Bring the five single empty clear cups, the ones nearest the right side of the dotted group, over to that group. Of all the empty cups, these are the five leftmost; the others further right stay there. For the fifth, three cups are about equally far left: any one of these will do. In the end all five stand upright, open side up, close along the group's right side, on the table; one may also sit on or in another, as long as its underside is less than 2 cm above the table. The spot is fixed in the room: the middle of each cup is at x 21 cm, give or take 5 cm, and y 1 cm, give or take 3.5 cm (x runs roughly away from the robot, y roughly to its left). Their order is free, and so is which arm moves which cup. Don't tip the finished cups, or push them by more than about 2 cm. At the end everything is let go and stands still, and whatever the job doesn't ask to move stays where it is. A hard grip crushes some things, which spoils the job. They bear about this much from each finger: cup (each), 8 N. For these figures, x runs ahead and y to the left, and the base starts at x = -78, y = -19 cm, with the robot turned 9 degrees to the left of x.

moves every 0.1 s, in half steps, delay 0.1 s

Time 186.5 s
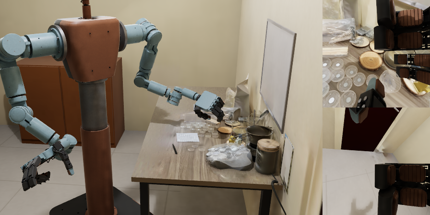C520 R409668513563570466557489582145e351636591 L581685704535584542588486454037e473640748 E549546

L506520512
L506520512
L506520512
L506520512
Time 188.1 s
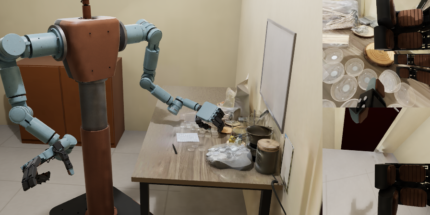C520 R409668513563570466557489582144e351636591 L583704710535584542588487454045e481642744 E549546

L500500500498500500509
hold
hold
hold
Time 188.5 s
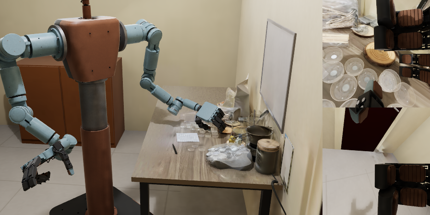C520 R409668513563570466557489582144e351636591 L583704710535584541588486454053e482642744 E549546

L500490500
L500482500
L500480500
L500482500
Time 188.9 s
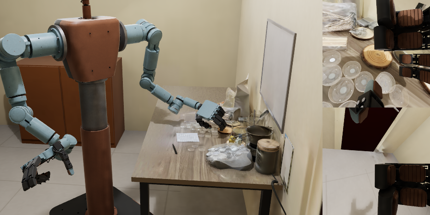C520 R409668513563570466557489582144e351636591 L584700709536584541587485454053e480642744 E549546

L480474484
L461464465
L447456453500502500531
L439448447500504500531
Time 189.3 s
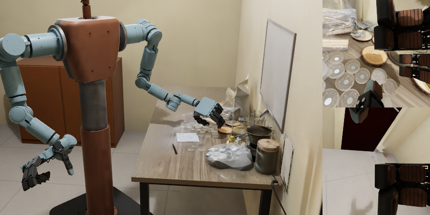C520 R409668513563570466557489582144e351636591 L579693705536584541587485454062e473641744 E549546

L435446442500504500513
L437444443500504500500
L437444443500506500500
L437446445
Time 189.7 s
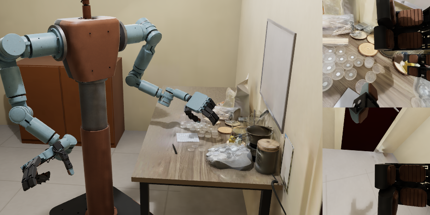C520 R409668513563570466557489582144e351636591 L563680690537584540585486450083e458636742 E549546

L449454455500504498500e452478481
L459462463
L478482481
L494496494
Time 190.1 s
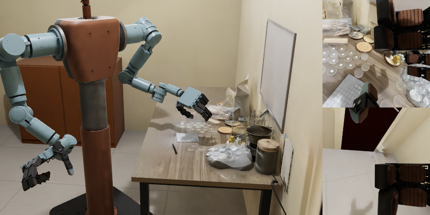C520 R409668513563570466557489582144e351636591 L555673683538584539585485449083e450633740 E549546

hold
hold
hold
hold
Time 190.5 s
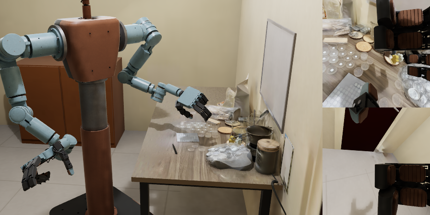C520 R409668513563570466557489582144e351636591 L554672682538584539585485449083e450632740 E549546

hold
hold
hold
hold
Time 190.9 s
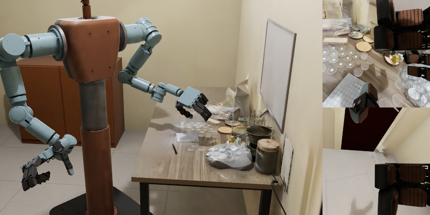C520 R409668513563570466557489582144e351636591 L554672682538584539585485449083e450632740 E549546

hold
hold
hold
hold
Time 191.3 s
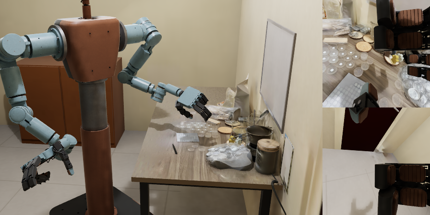C520 R409668513563570466557489582144e351636591 L554672682538584539585485449083e450632740 E549546

done
